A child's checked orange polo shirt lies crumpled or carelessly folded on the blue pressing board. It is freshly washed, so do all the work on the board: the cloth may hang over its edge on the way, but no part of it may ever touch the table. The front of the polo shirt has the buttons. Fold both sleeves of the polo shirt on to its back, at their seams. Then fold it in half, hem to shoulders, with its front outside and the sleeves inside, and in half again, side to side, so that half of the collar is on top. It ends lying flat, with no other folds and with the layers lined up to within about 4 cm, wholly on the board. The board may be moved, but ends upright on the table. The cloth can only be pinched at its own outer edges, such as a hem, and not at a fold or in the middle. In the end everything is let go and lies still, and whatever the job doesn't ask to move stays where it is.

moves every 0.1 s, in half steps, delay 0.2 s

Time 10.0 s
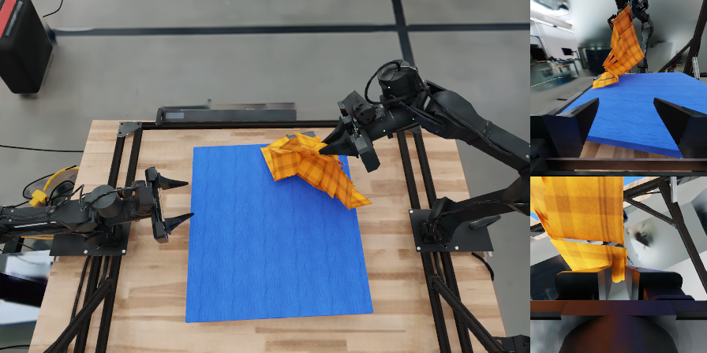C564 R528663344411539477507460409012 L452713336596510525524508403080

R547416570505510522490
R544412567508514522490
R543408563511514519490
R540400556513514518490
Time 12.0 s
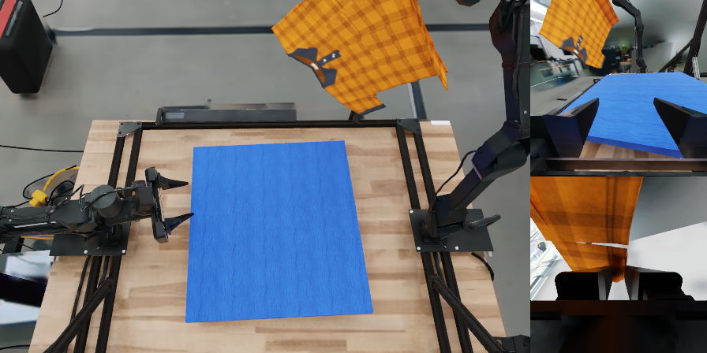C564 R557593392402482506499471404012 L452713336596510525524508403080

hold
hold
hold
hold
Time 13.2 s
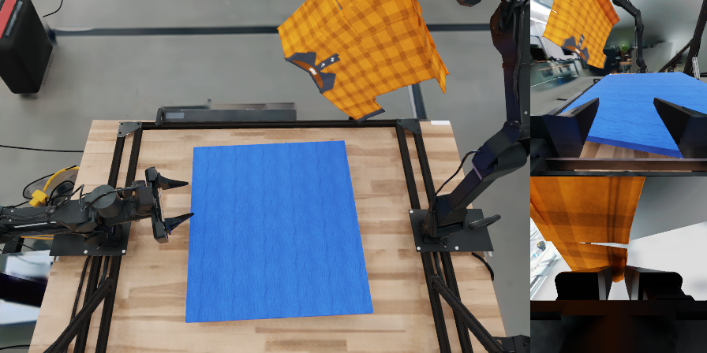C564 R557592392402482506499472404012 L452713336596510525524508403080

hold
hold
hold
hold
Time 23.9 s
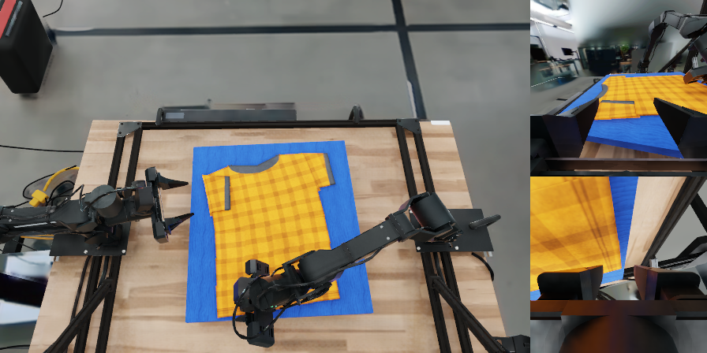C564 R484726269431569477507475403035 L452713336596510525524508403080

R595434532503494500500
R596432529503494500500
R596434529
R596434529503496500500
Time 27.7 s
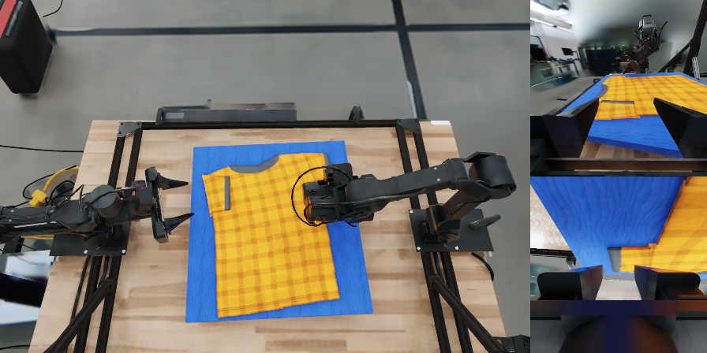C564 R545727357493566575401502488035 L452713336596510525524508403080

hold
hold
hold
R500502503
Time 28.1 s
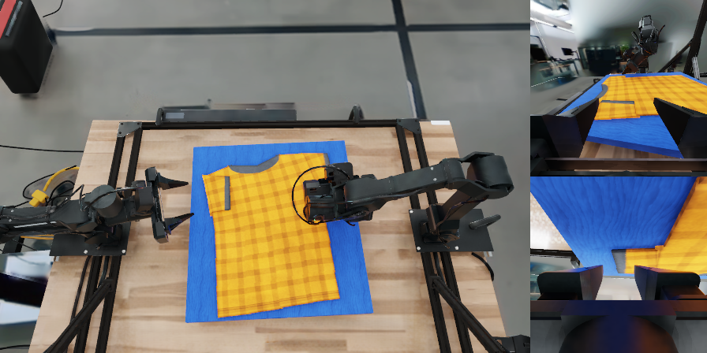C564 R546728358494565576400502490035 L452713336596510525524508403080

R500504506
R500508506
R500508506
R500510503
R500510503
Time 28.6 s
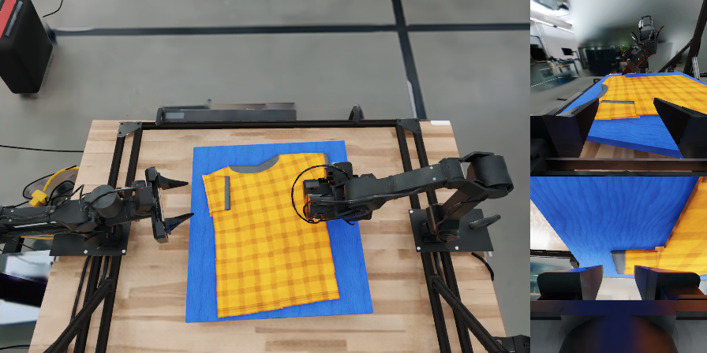C564 R546729359494565576400502490035 L452713336596510525524508403080

R501510502
R501508502
R500510500
R500510500
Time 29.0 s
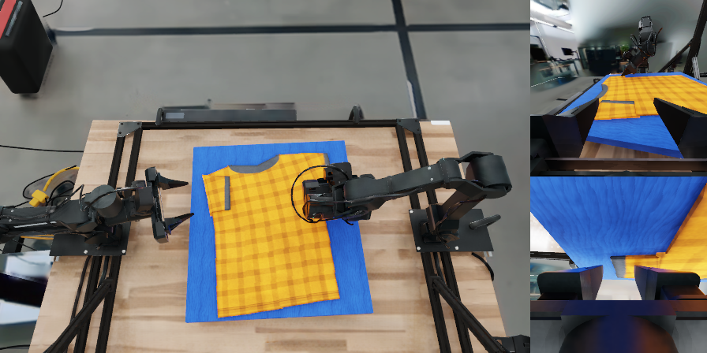C564 R545731359494565576400502490035 L452713336596510525524508403080

R500500500
R500500500
hold
hold
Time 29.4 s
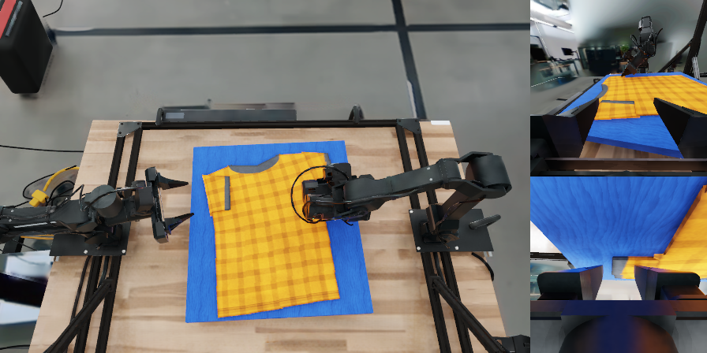C564 R545731359493565576400501490035 L452713336596510525524508403080

hold
hold
R500502500500500500486
R500502500500500500486
R502504499500500500469
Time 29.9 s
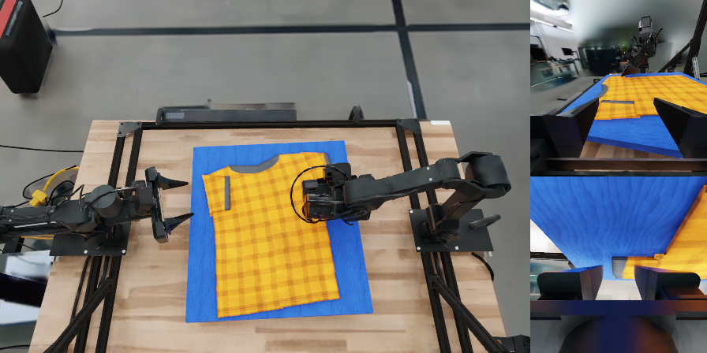C564 R545731359493565576400501490033 L452713336596510525524508403080

R503502500500500500475
R502504499499500498485
R500502500500500500488
R500502500500500500488
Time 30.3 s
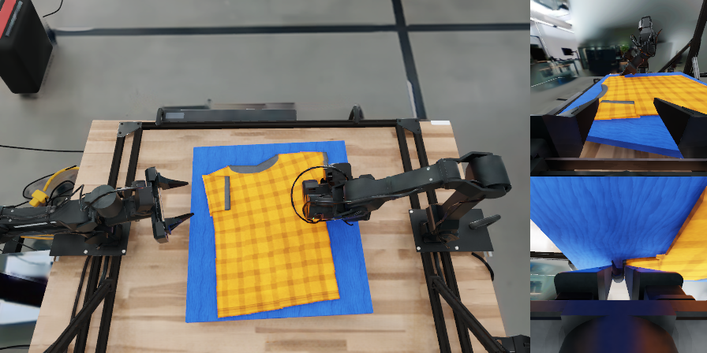C564 R545731359493565576400501490013 L452713336596510525524508403080

R500502500500500500488
hold
hold
R504482499500498484490
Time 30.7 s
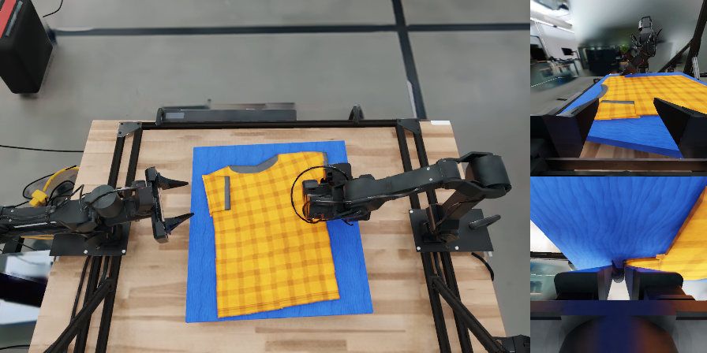C564 R545731359493565576400501490013 L452713336596510525524508403080

R507460499501496467490
R500448500503494461490
R492448499506492461490
R476446494507488471490
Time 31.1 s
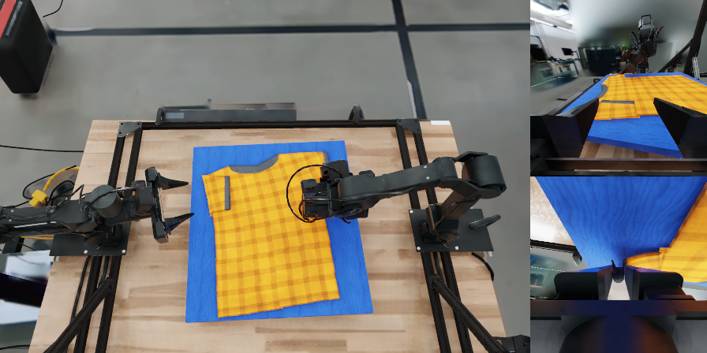C564 R546726359501565576402515489013 L452713336596510525524508403080

R467442489505486478490
R468456490502488487490
R472476492500490494490
R475486492500492497490
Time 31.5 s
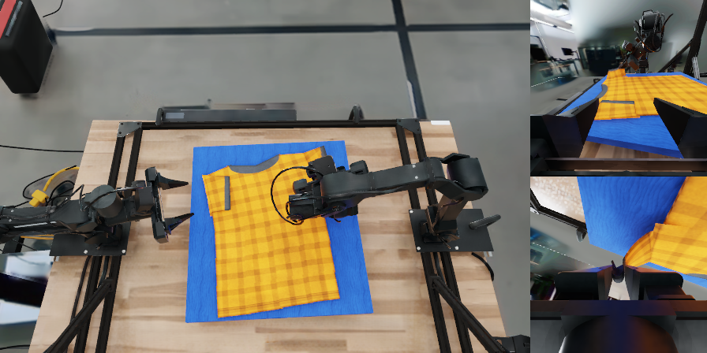C564 R541716358507561579408534482013 L452713336596510525524508403080

R472484492502494499490
R474484494501494502490
R482488497
R483496496502494499490
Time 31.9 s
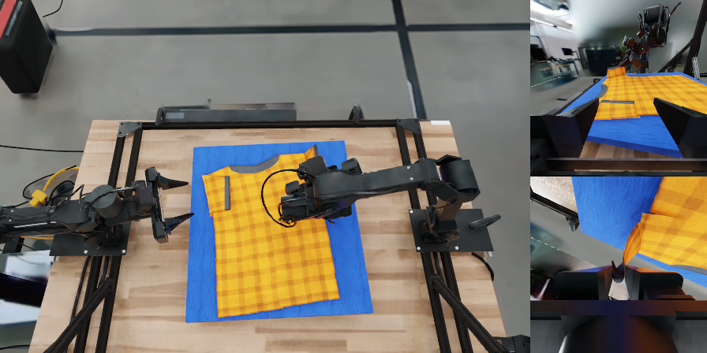C564 R536713356505561579410537477013 L452713336596510525524508403080

R480502496502494496490
R480502496502496496490
R482500494502496496490
R485500495
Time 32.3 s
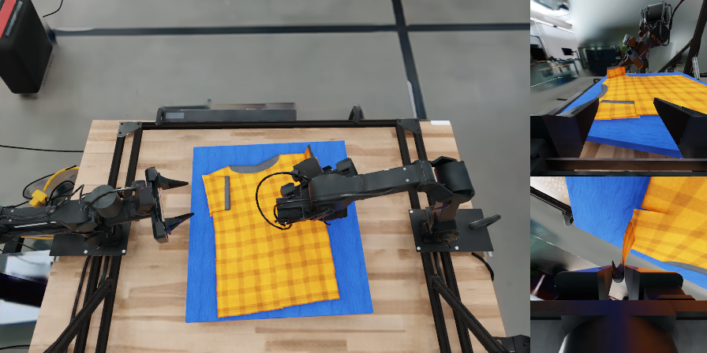C564 R532713355503561579411538474013 L452713336596510525524508403080

R485500495500496497490
R486500496500496497490
R487500498503496497490
R487502498
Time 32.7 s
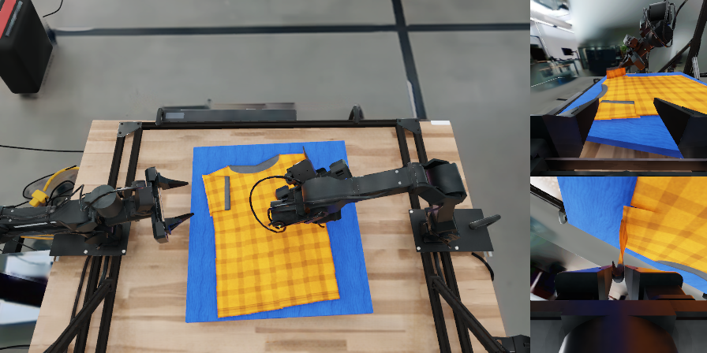C564 R529714355503560580413540472013 L452713336596510525524508403080

R490500498502498499490
R493498498
R493500498
R493504498500498500490
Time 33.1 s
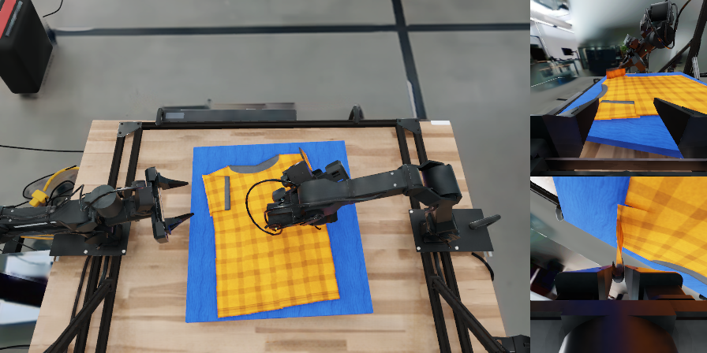C564 R527714354502559580414542471013 L452713336596510525524508403080

R493506498502496499490
R493504498
R490504498
R490504498500498500490
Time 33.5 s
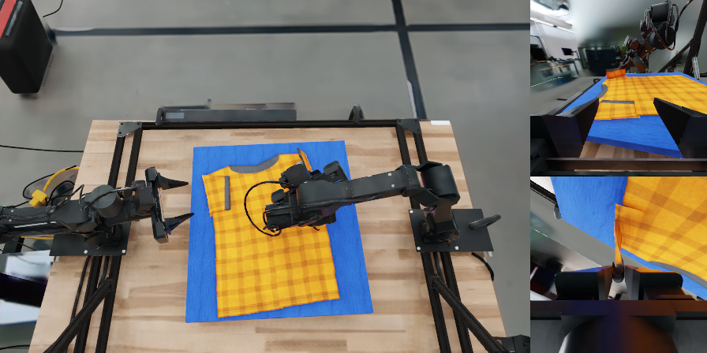C564 R526715354502559581415543470012 L452713336596510525524508403080

R490504498
R492504497500496500490
R495502497
hold
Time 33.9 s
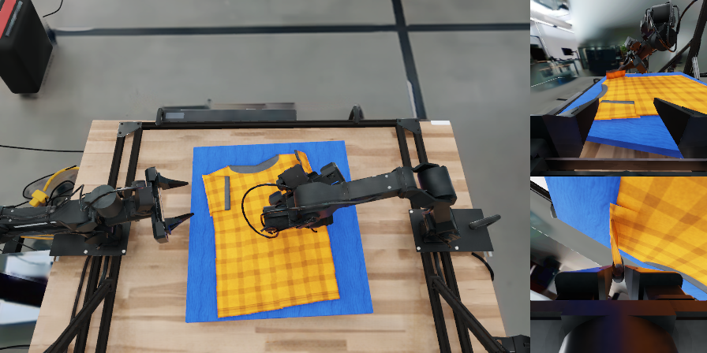C564 R525716353501559581415544469012 L452713336596510525524508403080

hold
hold
hold
R498498501500500500524
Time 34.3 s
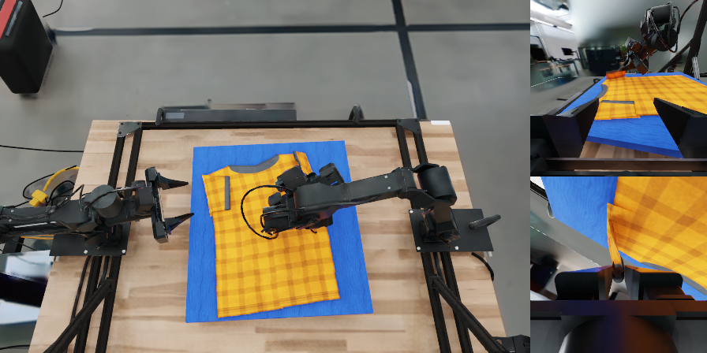C564 R524717353500559581416544468012 L452713336596510525524508403080

R500498500500500500524
R500496500500500500520
hold
R521484490494498500500
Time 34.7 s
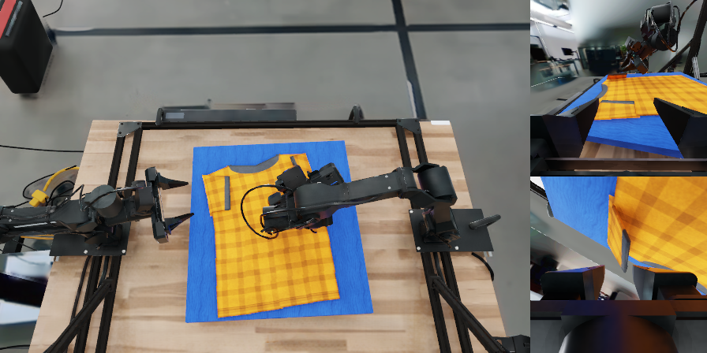C564 R524716353500559581416543468033 L452713336596510525524508403080

R543472482486496499500
R554464477480492498500
R554464477477490498500
R556464476477488498500
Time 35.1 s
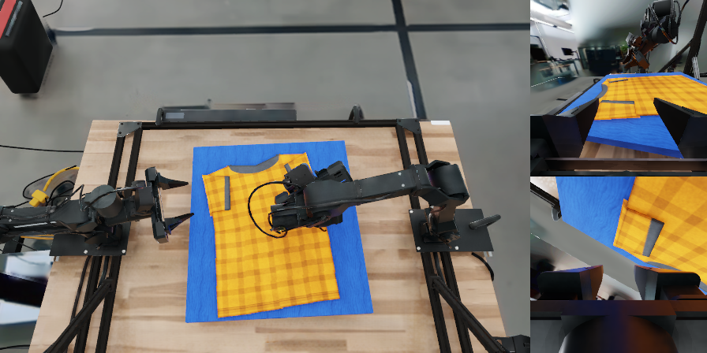C564 R529712351499564577416541464036 L452713336596510525524508403080

R554464477476486500500
R554464477477482501500
R554464477477480504500
R554462477478478505500
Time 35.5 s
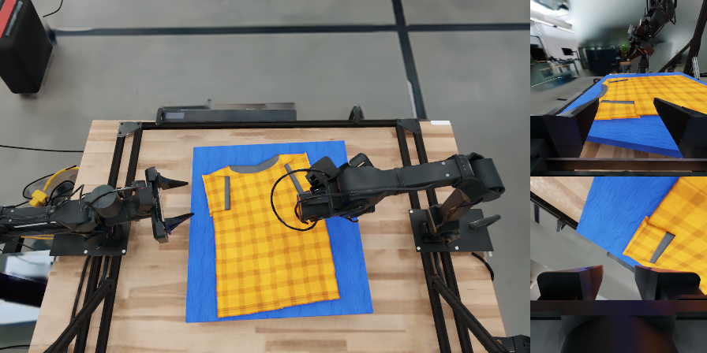C564 R540704346493575565420535451036 L452713336596510525524508403080

R553462476480476507500
R553464476482474510500
R553462476483472511500
R553462476486468512500
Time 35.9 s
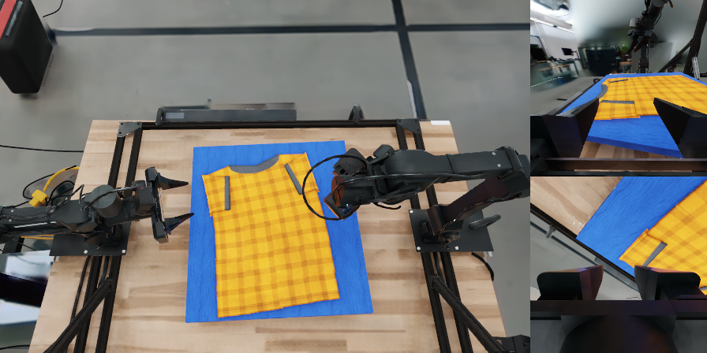C564 R551696342480583551428523435036 L452713336596510525524508403080

R553462476488466513500
R532478486492480509500
R510494497497494503500
hold
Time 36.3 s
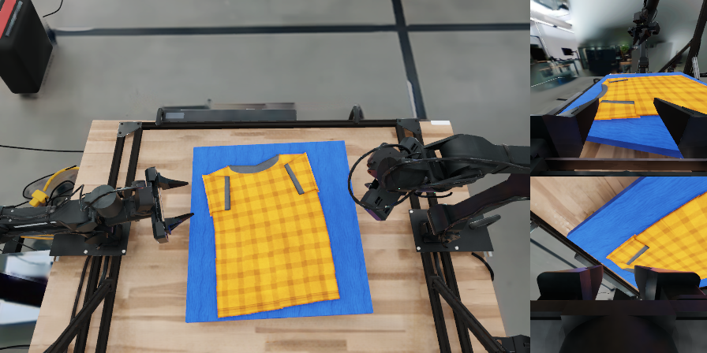C564 R561688337463585537442510419036 L452713336596510525524508403080

hold
hold
hold
L500498500
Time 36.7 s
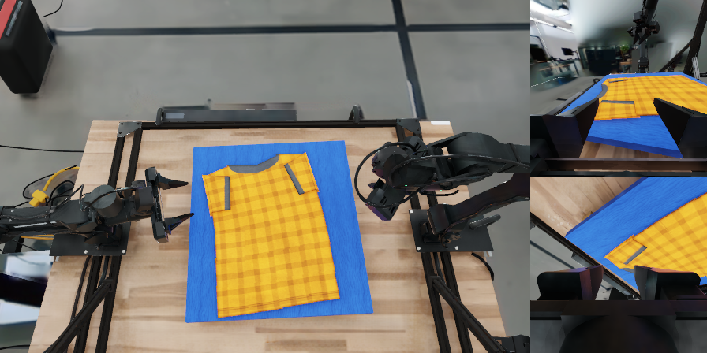C564 R561688337462585536442509419036 L452713336596510525524508403080

L502494496497502503500
L505490493495502507500
L508480491494504508500
L512476487492506509500
L517470483489506512500
L522468479488506513500
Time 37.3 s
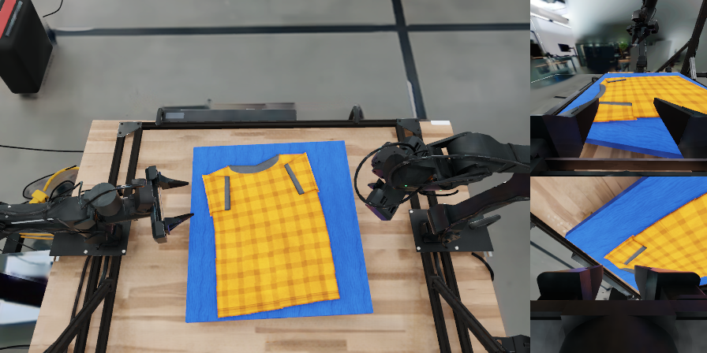C564 R561688337463585536442509419036 L453711334596514523522506403080

L527466477487506516500
L535466473487506519500
L542466469487508522500
L550470466485508523500
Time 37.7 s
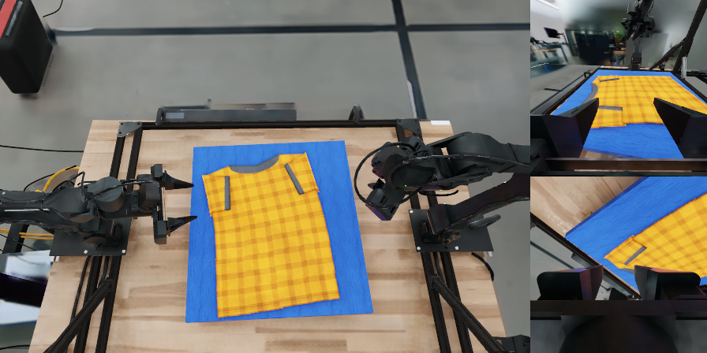C564 R561688337463585536442509419036 L458705330595526516517500401080

L556474460487506524500
L560478454487506524500
L565482450488506526500
L570492446489506528500
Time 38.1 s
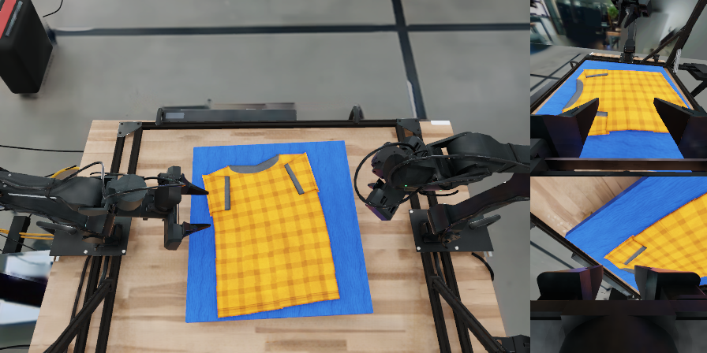C564 R561688337463585536442509419036 L468700322589544509513493401080

L573500438489504528500
L572510433491504526500
L571520429494504526500
L568528429496502527500
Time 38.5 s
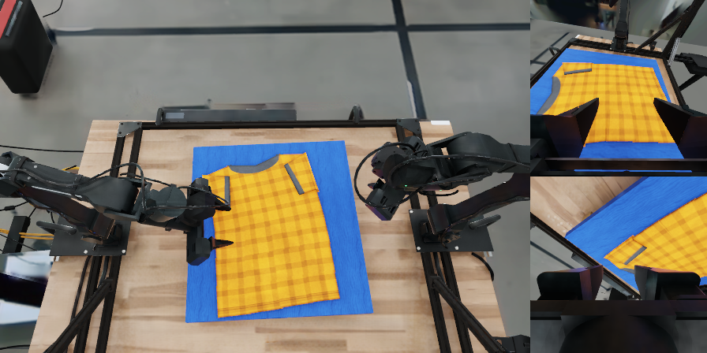C564 R561688337463585536442509419036 L482699310579561502511488401080

L563534426498502525500
L557540425497502524500
L551548427498502523500
L542552430500500521500
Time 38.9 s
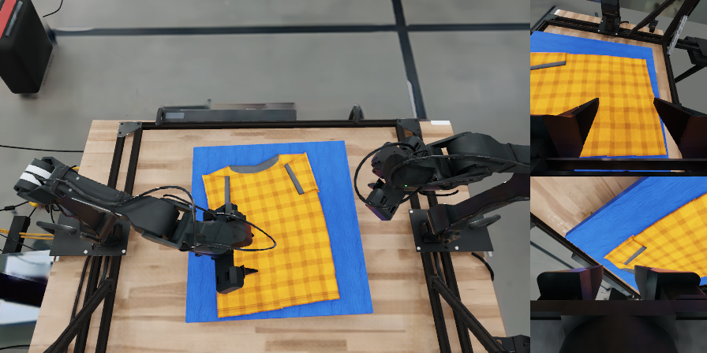C564 R561688337463585536442509419036 L495706296567575499512488401080

L536552435500500518500
L530550440500500516500
L524546448502500514500
L518542456503500513500
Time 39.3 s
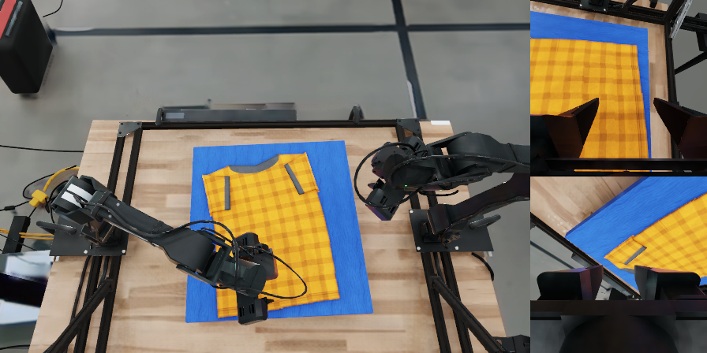C564 R561688337463585536442509419036 L503717282555583499513490401080

L511532464502500509500
L508524475501498507500
L505514485
L503504495
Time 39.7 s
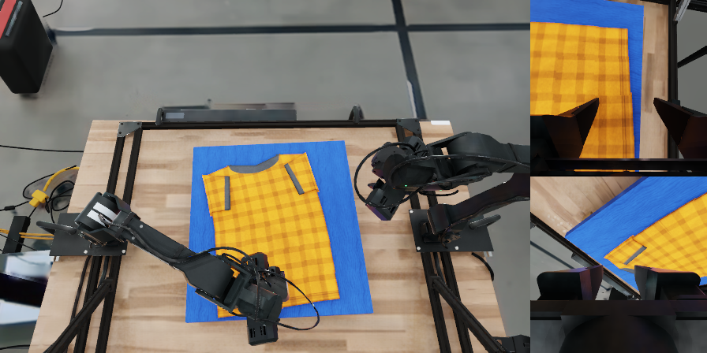C564 R561688337463585536442509419036 L505725274548588500513493401080

hold
hold
hold
hold
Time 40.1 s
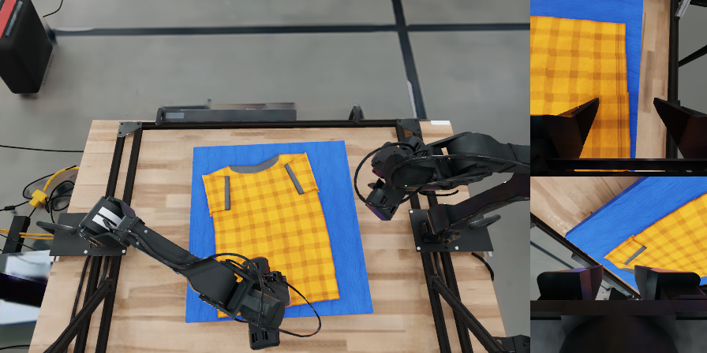C564 R561688337463585536442509419036 L506726272547588501514493401080

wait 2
L502504499500500500470
L506506498500500500470
L505508496500500500482
L505508496
L502508496500500500485
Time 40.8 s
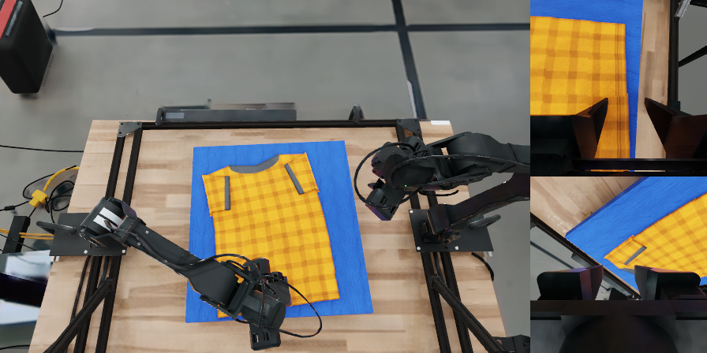C564 R561688337463585536442509419036 L506727272547588501514493401052

L503510497500500500485
L502512496500500500491
L500508497
L499510498
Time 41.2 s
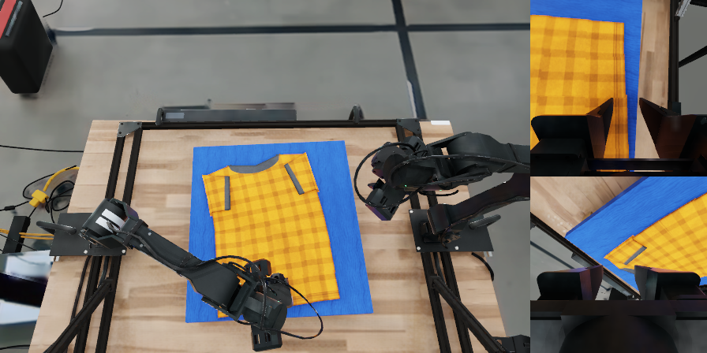C564 R561688337463585536442509419036 L507728272548588501514493401037

L500510500
L500512500
L500512500
L500512500
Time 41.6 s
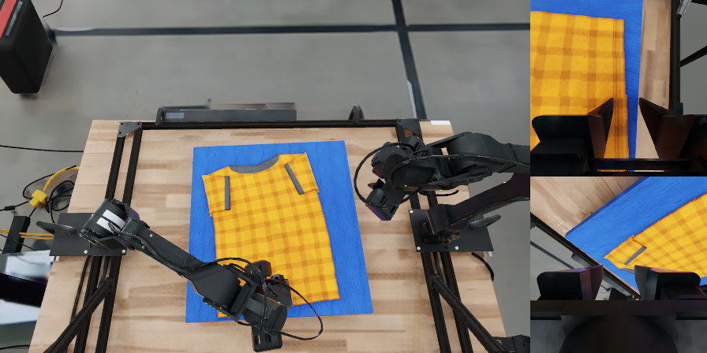C564 R561688337463585536442509419036 L507730271548588501514493401036

L499512498
L500500500
L500500500
hold
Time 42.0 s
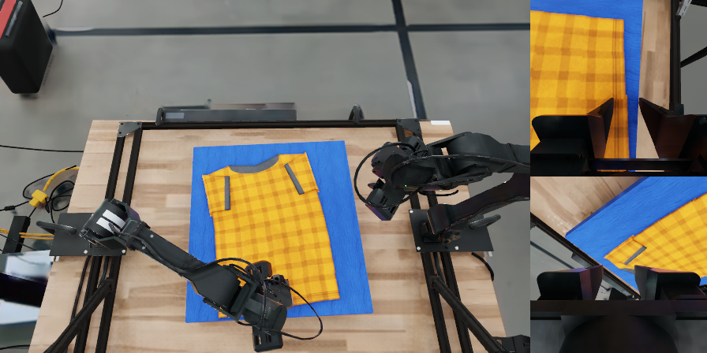C564 R561688337463585536442509419036 L508730271549587501514493401036

L499504498
L499504498
L498504501
L499506498500500500485
L499510498500502500485
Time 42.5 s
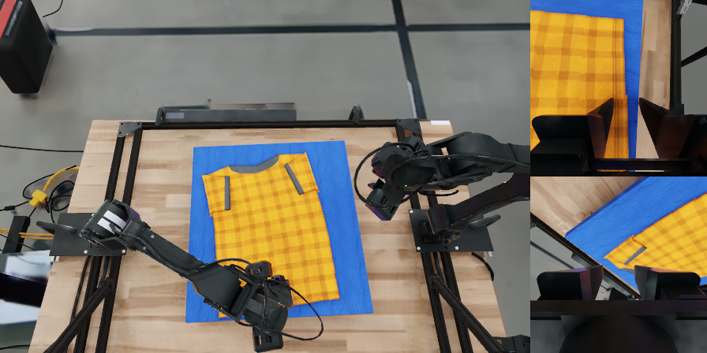C564 R561688337463585536442509419036 L508730271548588501514493401036

L498508501500502500470
L498506501501500502477
L498506501501500502488
L498504501501500502489
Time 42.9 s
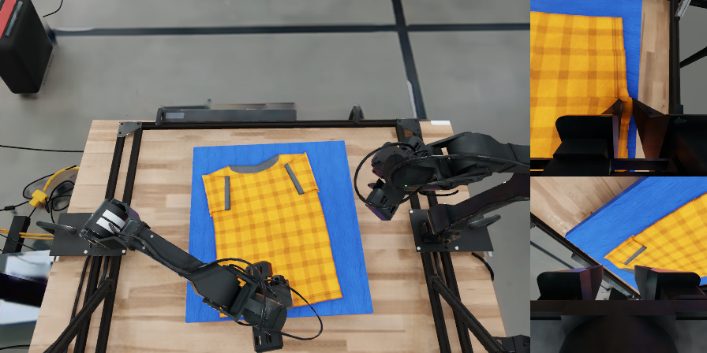C564 R561688337463585536442509419036 L508730271549587500514492401012

L498506501501500502489
L498506501
L497504500
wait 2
L498504501
L498504501
L496466514486498499490
L491428526472496498490
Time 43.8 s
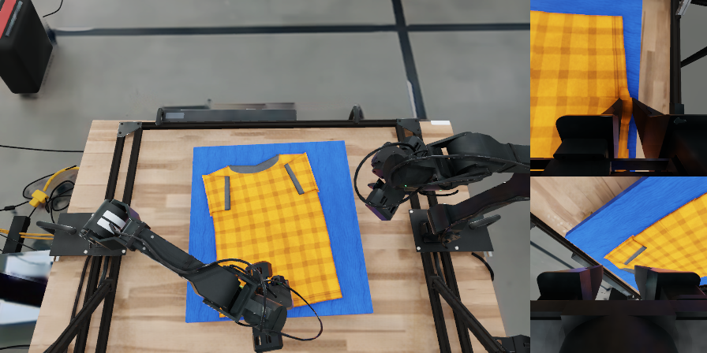C564 R561688337463585536442509419036 L508731271549587501514493401012

L491408542464496494490
L493406548462496493490
L490416556464498494490
L491422566465498493490
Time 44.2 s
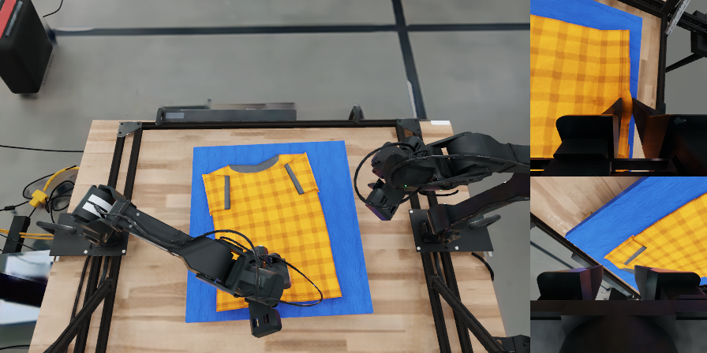C564 R561688337463585536442509419036 L506718277550585486517475405012

L491428573468498493490
L490430577468498493490
L490432577468500493490
L488436578468500493490
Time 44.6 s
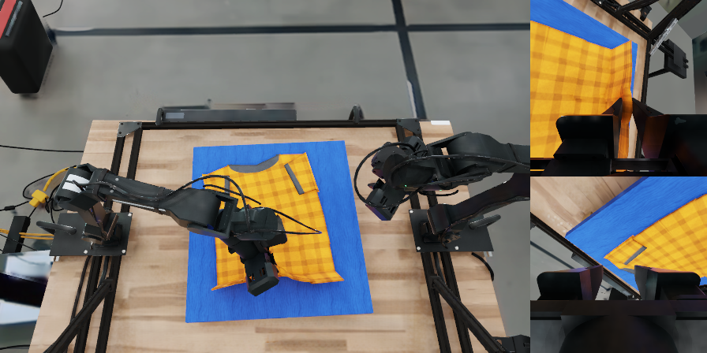C564 R561688337463585536442509419036 L505703291554578468518452414012

L490444572471500493490
L491454566474500494490
L491464555479500494490
L491472557479500494490
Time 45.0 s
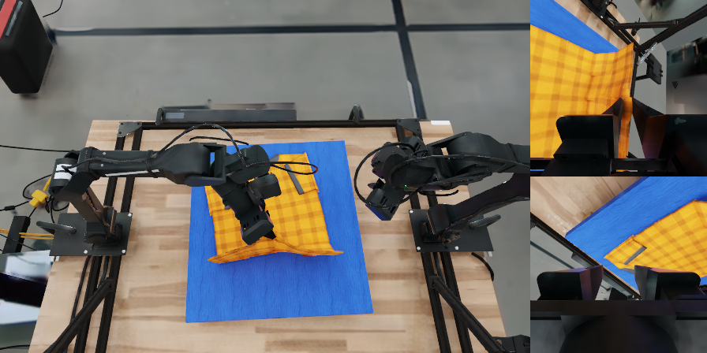C564 R561688337463585536442509419036 L503692306557567453518434427012

L491478566476498494490
L491484563479498494490
L491494563479500494490
L489500567478500495490
